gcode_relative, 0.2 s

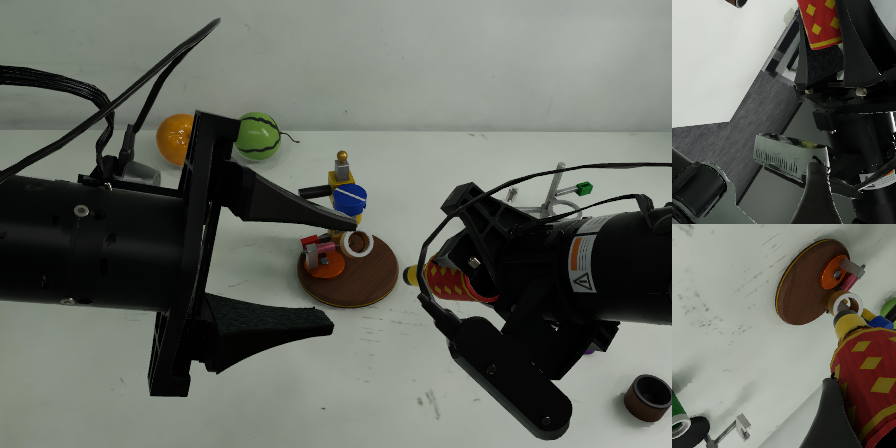R 313 -82 209, 64 32 -70, 31 73 61, 40. L 234 32 296, 20 -91 -36, 51 -22 83, 52. Camera 18 28 527, 74 -2 -67, -1 -100 1

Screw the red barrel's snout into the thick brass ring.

T1 G91 G1 X18.7 Y11.5 Z-5.7 A-4.1 B-0.9 C1.7 S0.0
T2 G91 G1 X0.0 Y0.0 Z0.0 A0.0 B0.0 C0.0 S52.1
